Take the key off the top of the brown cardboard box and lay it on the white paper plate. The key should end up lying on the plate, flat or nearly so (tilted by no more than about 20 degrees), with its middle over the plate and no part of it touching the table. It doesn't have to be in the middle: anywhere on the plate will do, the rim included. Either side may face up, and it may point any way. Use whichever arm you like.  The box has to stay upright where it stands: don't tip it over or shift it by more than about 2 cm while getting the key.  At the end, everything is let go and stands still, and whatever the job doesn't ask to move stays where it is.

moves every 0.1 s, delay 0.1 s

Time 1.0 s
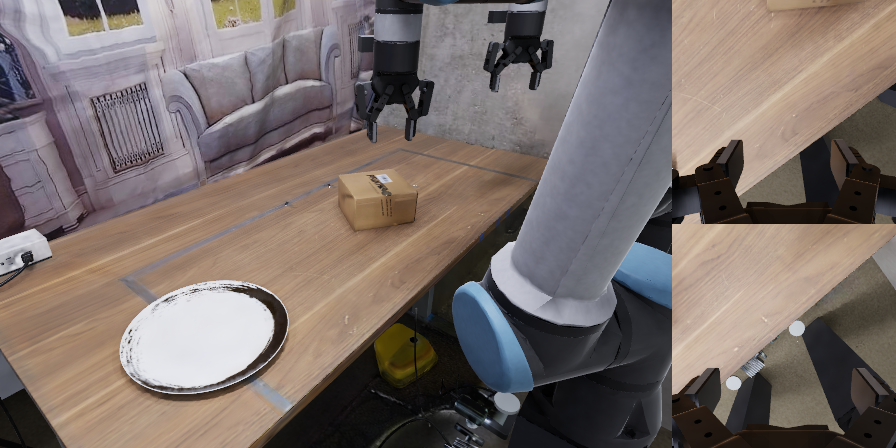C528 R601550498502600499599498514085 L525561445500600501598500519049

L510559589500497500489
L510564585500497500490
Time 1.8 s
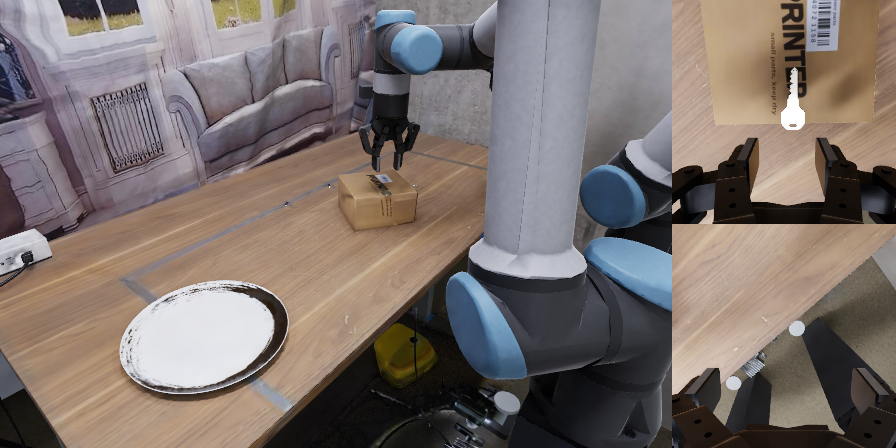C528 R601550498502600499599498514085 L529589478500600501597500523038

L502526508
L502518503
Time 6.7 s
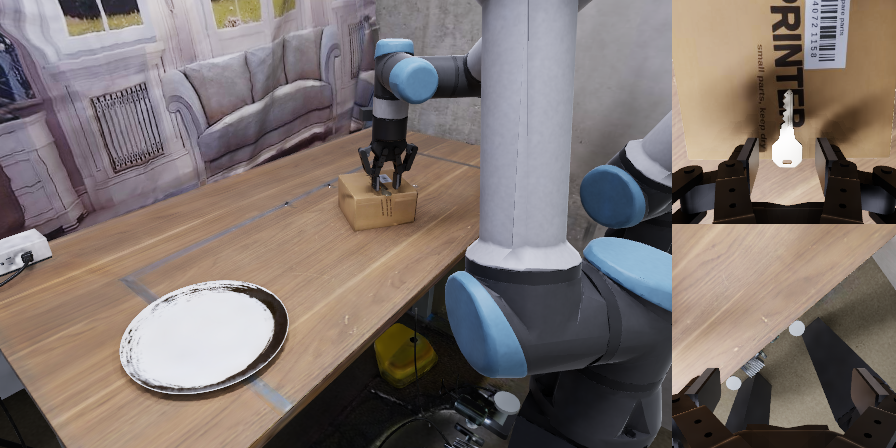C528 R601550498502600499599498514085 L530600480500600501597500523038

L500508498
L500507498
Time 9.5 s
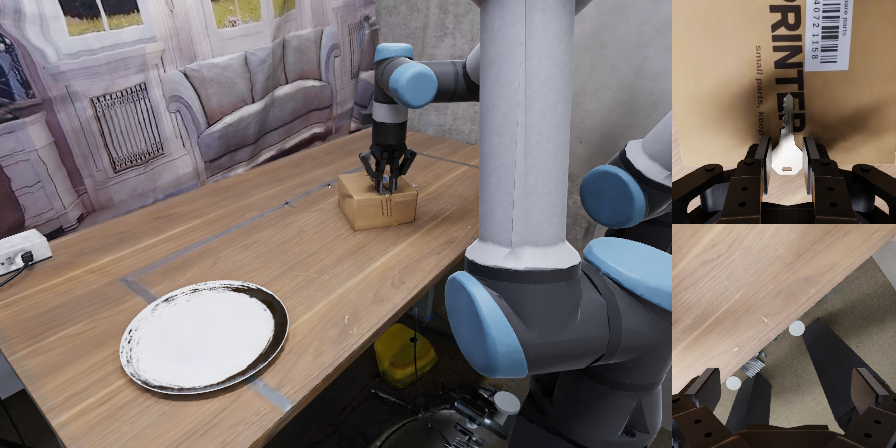C528 R601550498502600499599498514085 L529601480500600501597500523021

L482462479
L466461460
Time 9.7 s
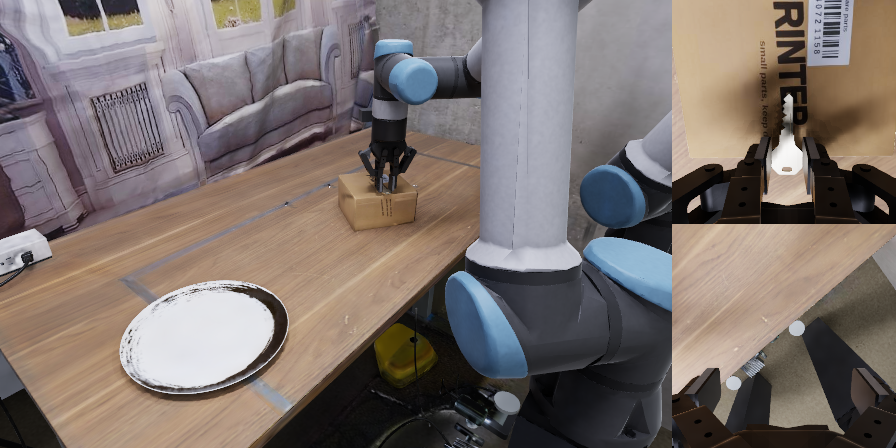C528 R601550498502600499599498514085 L528598478500600500597500523021

L452463444
L441472430
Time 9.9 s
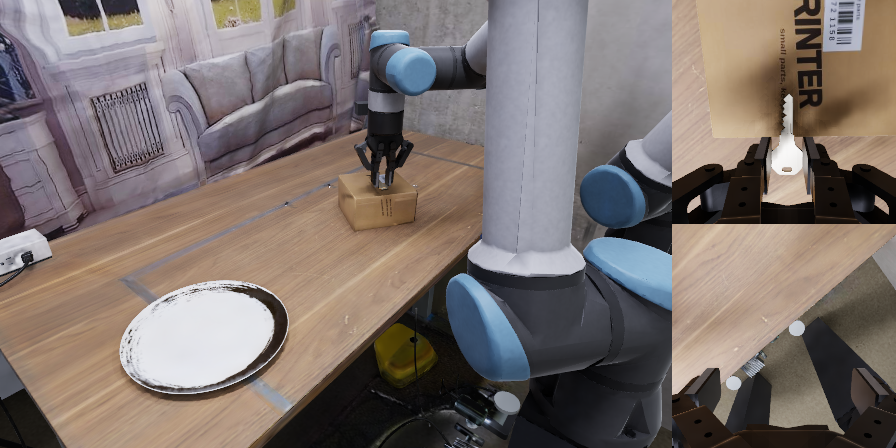C528 R601550498502600499599498514085 L524593474500600501597500523021

L434480420
L430489415
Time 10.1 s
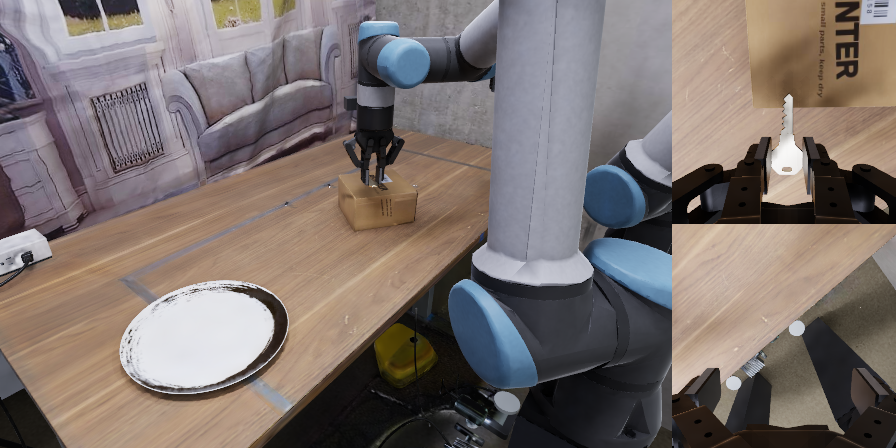C528 R601550498502600499599498514085 L516590465500600501597500523021

L428495413
L428501411
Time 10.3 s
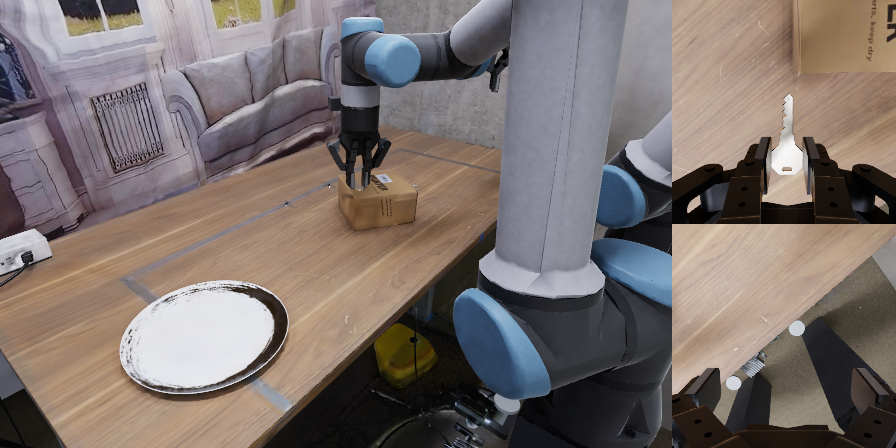C528 R601550498502600499599498514085 L507588455500600501597500523021

L428505411
L428508411
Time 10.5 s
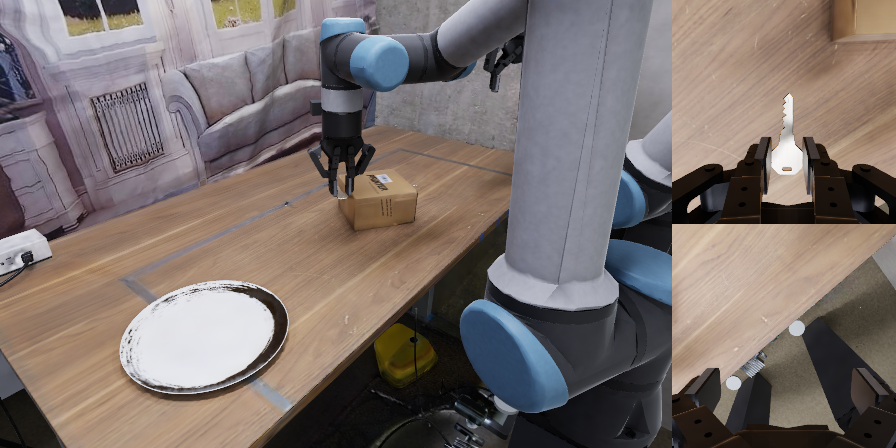C528 R601550498502600499599498514085 L498589444500600501597500523021

L428511412
L428514412
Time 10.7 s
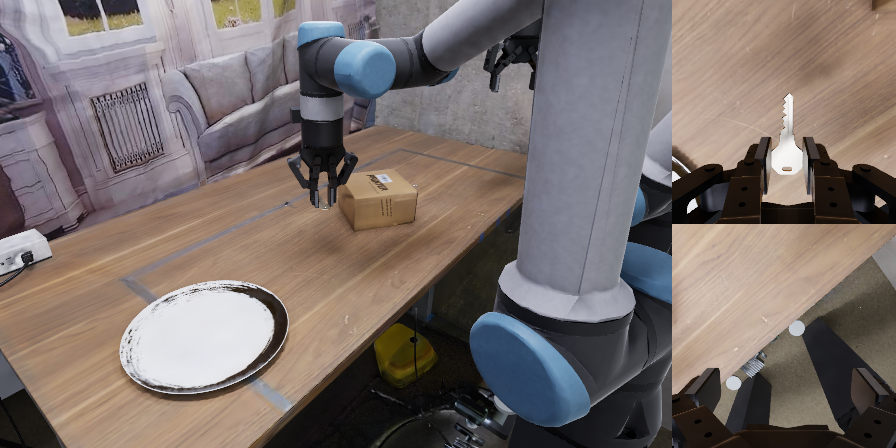C528 R601550498502600499599498514085 L489590433500600501597500523021

L428517412
L429522413
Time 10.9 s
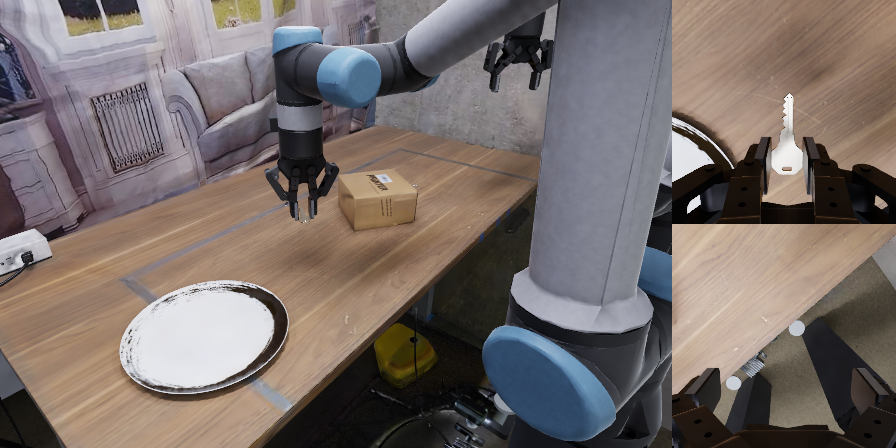C528 R601550498502600499599498514085 L480591423499600501597500523021

L429526413
L430533415
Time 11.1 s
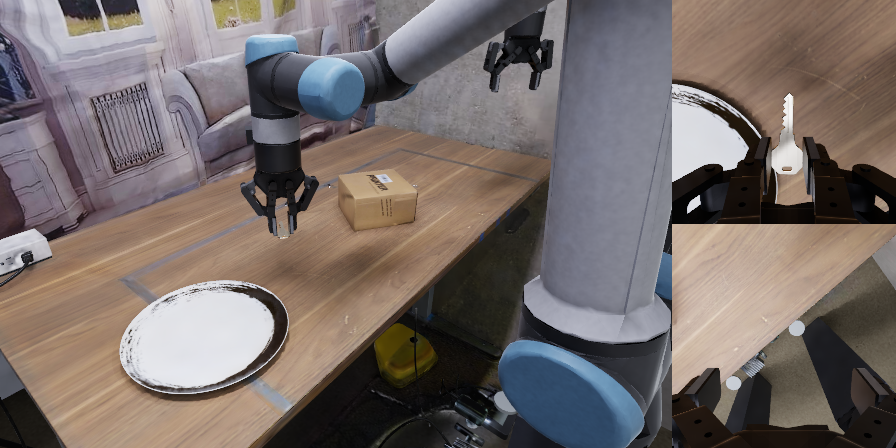C528 R601550498502600499599498514085 L472594412500600501597500523021

L431538417
L438545426
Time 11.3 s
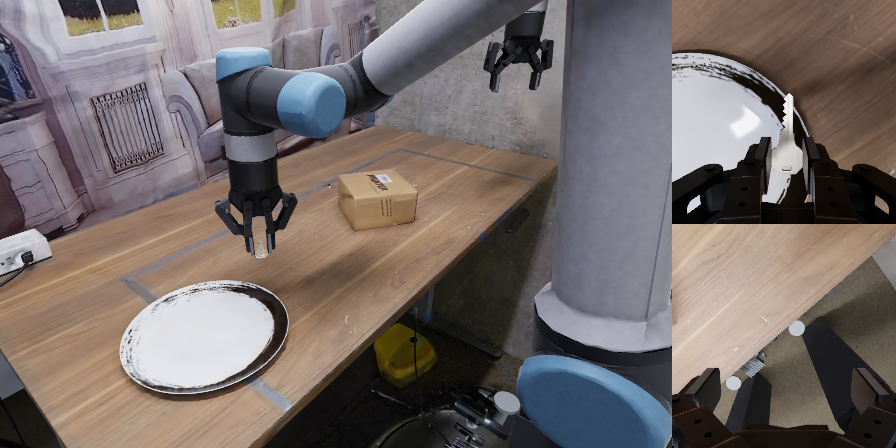C528 R601550498502600499599498514085 L465597405500600501597500523021

L444550434
L457552450
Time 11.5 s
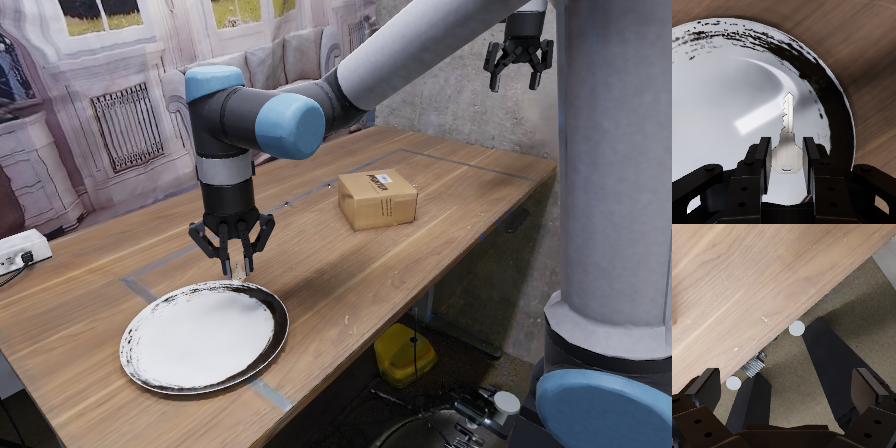C528 R601550498502600499599498514085 L456603393500600501597500523021

L468552463
L479545477
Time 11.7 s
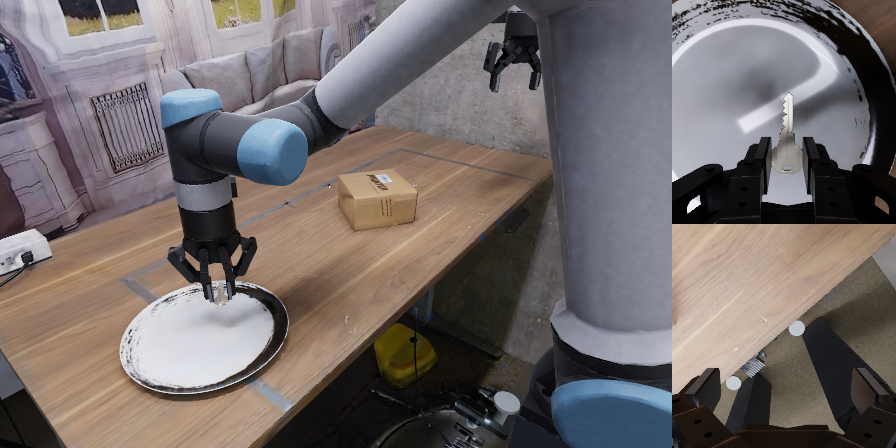C528 R601550498502600499599498514085 L451610387500600501597500523021

L487538487
L492526494
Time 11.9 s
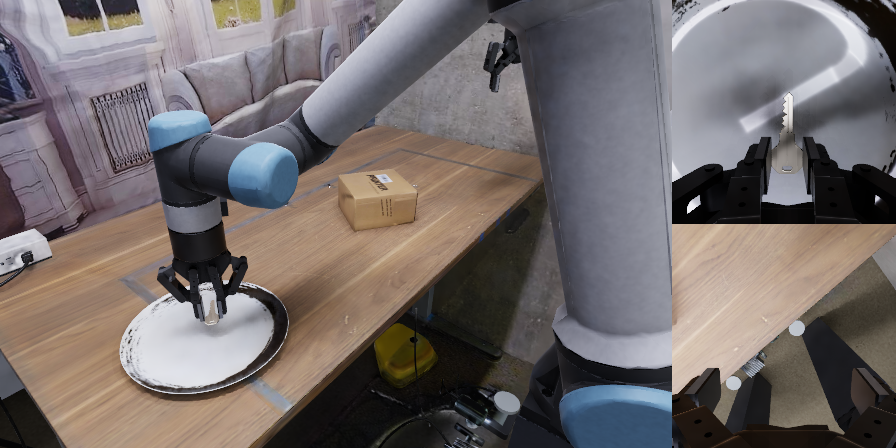C528 R601550498502600499599498514085 L448615385500600501597500523021

L496517497
L498510499
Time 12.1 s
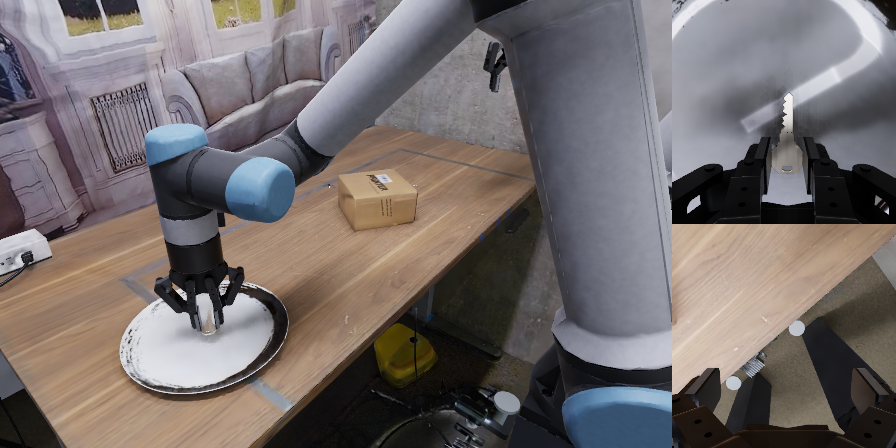C528 R601550498502600499599498514085 L448618384499600501597500523021

L499506500
L500504500
